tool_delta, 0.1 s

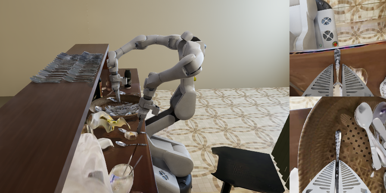R -221 784 2028, 11 99 0, -4 0 -100, 7. L -42 797 1516, -25 97 2, -5 1 -100, 24. Camera 814, 0 34 94, 100 0 0

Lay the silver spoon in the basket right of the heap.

R500500501500500500494 L498500499500499500495
